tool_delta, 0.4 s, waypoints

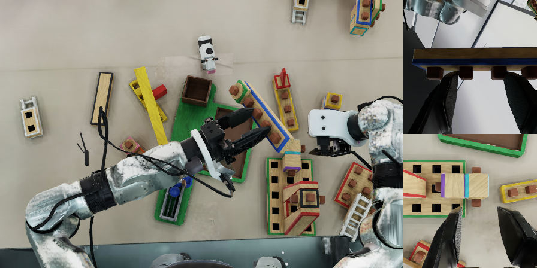R 223 838 250, -52 85 1, 3 0 100, 38. L 92 683 240, 90 -3 43, -37 47 80, 45. Camera 928, 0 95 31, 100 0 0

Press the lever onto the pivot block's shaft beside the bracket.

R487500540501499500499 L500500500500500500455
